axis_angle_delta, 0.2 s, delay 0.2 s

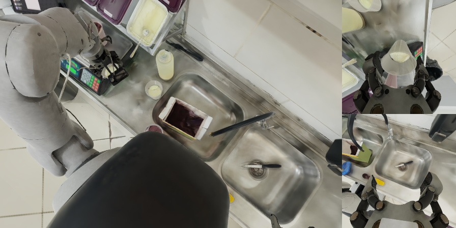R 252 -448 242, 76 31 -58, 38 -93 0, 121. L 261 407 200, 1 -11 -99, -97 23 -4, 85. Camera 182 22 936, 13 11 -99, 64 -77 0

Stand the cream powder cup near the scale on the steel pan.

left position: -0.4 7.4 4.1; rotation: 0.05 0.00 1.00 14.0; gripper: 6.4
